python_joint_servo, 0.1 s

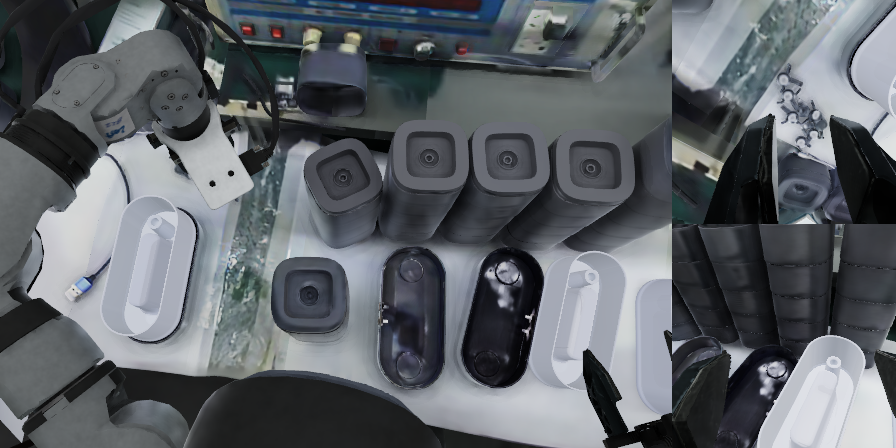R joints 16 -15 -70 -40 23 48 80, 166 -273 178, 88 39 -28, 39 -92 -6, 80. L joints -110 70 -105 19 -17 -30 -79, 297 187 145, -6 -4 -100, -66 75 1, 29. Camera 105 10 708, 25 4 -97, 18 -98 0
right.servo_j([0.287, -0.255, -1.221, -0.705, 0.405, 0.836, 1.394])
right.gripper.move(0.080)
left.servo_j([-1.912, 1.215, -1.828, 0.324, -0.305, -0.517, -1.378])
left.gripper.move(0.029)

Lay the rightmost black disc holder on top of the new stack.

left.servo_j([-1.759, 1.126, -1.859, 0.414, -0.183, -0.536, -1.174])
left.gripper.move(0.030)
